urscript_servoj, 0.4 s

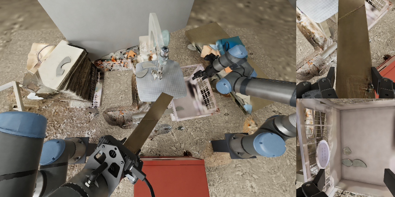R joints -55 -99 -123 -34 105 27, 461 -308 383, 5 34 -94, 16 -93 -33, 87. L joints -175 -69 -103 -76 113 -44, 6 128 714, 42 -31 -85, -60 -80 0, 56. Camera 1 74 1143, 38 -2 -92, -3 -100 1
servoj([-0.9631, -1.7296, -2.1427, -0.5956, 1.8246, 0.4726]) # right
rq_move(1) # right
servoj([-3.0536, -1.2061, -1.7906, -1.3287, 1.9732, -0.7698]) # left
rq_move(91) # left

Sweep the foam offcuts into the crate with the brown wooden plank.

rq_move(2) # right
servoj([-3.0027, -1.1934, -1.7976, -1.3366, 1.9465, -0.7144]) # left
rq_move(207) # left
